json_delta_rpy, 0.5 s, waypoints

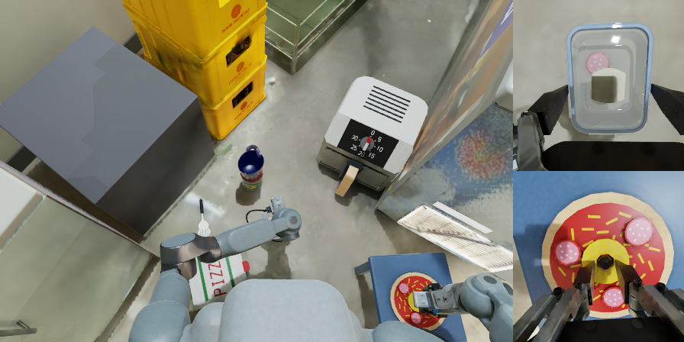R 115 -465 275, -1 9 -100, 100 6 -1, 26. L 409 -32 47, 22 7 -97, 29 -96 0, 91. Camera 74 31 1449, 37 2 -93, 2 -100 -1

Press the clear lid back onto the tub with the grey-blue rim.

{"right": {"position": {"x": 0.7, "y": -0.4, "z": 24.8}, "rotation": {"roll": 0.0, "pitch": -0.1, "yaw": 0.1}, "grip": 0.27}, "left": {"position": {"x": -2.8, "y": -1.4, "z": 11.7}, "rotation": {"roll": 0.0, "pitch": 0.3, "yaw": -0.1}, "grip": 0.50}}
